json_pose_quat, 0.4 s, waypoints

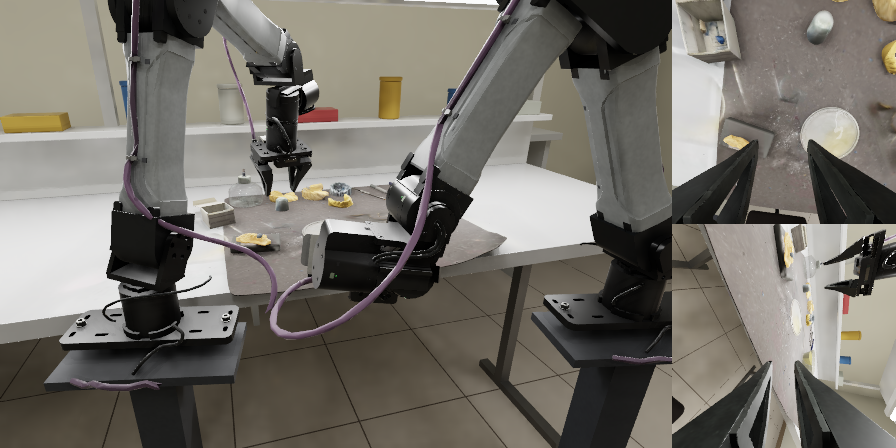R 110 43 59, 91 20 -37, 40 -12 91, 22. L 348 171 102, 22 8 -97, 42 -91 2, 49. Camera -441 113 337, 93 -6 -37, -7 -100 0
{"right": {"position": [0.110, 0.043, 0.059], "rotation": [0.306, 0.583, 0.587, 0.470], "gripper": 0.022}, "left": {"position": [0.348, 0.171, 0.102], "rotation": [0.014, -0.970, -0.214, -0.118], "gripper": 0.049}}

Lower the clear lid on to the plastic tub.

{"right": {"position": [0.126, 0.025, 0.002], "rotation": [0.438, 0.516, 0.563, 0.475]}, "left": {"position": [0.420, 0.097, 0.065], "rotation": [0.022, -0.975, -0.154, -0.158], "gripper": 0.050}}
